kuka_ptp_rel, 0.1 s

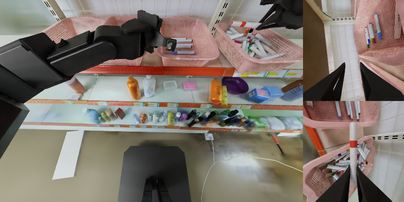R joints -85 64 68 -90 -48 51 58, 626 -365 174, 62 5 -78, 78 -18 60, 14. L joints 67 -31 -71 111 -14 -21 -44, 626 1 167, 85 -51 -14, -9 13 -99, 37. Torso joints 40. Base. Camera 218 26 338, 50 0 -87, 1 -100 0

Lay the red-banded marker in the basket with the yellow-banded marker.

R: PTP_REL {A1 0.04, A2 -0.46, A3 0.10, A4 -1.60, A5 -1.88, A6 -2.38, A7 1.82}
R: GRIP(0.0)
L: PTP_REL {A1 -0.17, A2 0.30, A3 -0.36, A4 0.35, A5 -1.24, A6 0.42, A7 -0.16}
L: GRIP(38.2)
